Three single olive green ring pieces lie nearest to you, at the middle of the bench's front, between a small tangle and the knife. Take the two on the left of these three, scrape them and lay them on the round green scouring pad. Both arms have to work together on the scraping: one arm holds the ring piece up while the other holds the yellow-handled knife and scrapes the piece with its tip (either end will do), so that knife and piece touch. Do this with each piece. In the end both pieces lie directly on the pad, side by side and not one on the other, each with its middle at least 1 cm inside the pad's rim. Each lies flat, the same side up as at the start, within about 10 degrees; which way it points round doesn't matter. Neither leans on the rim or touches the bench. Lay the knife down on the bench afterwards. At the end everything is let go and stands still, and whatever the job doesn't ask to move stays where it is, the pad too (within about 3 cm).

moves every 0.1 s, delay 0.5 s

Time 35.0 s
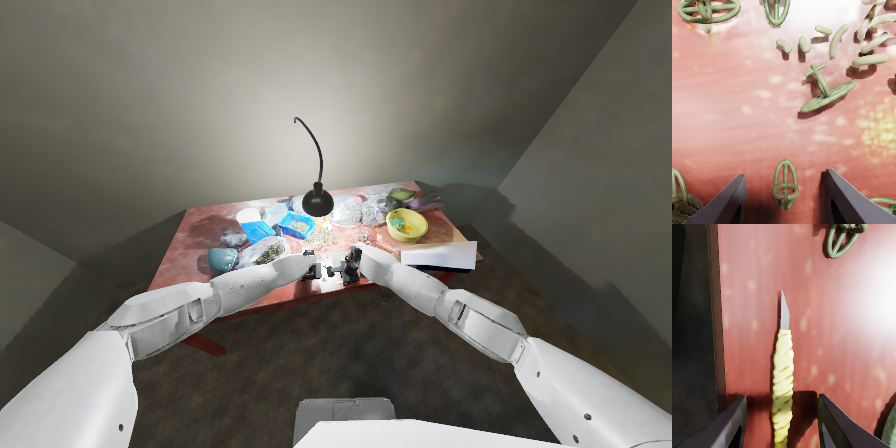C546 R514707359476597495479500598039e593626282 L474709365497597525599500511043e409609280 E500547

R499501505503501500490 L500500499499500500495
R499482508503501502490 L503482499500502499504
R499464511502501504490 L504464499501503499500
R501463512498500510491 L504466501506508497500
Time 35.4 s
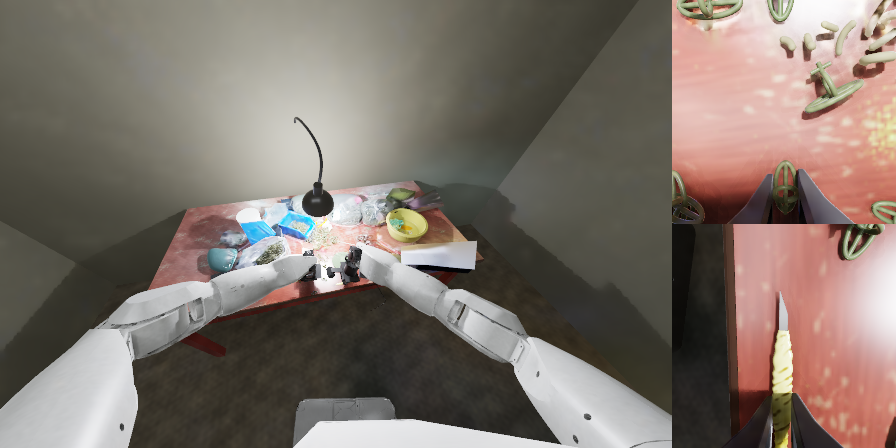C546 R514707358476597492478503598011e593626282 L474709365498597525599499511013e409608280 E500547

R507470524498501516490 L502475508510512496500
R512478527497501518490 L500486503510514496500
R510483522496501517490 L501490498509514496500
R506484520496501517491 L503491496509515495500
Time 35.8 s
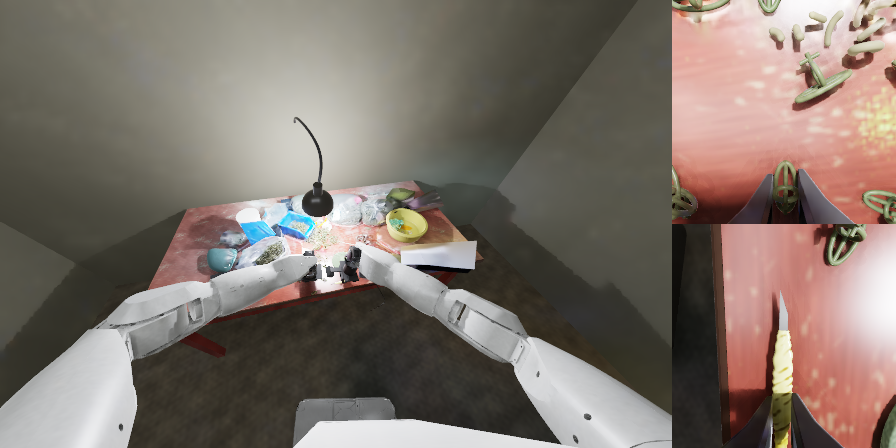C546 R511703357473596492477501597011e594626282 L476705363499597524600498508013e407607280 E500547

R503483519496500518490 L504489499510515495500
R502481520496500519490 L503488501510514496500e486498487
R499480521496500519490 L503486503510513496500e488499486
R498487513498501511491 L504488501510513495500
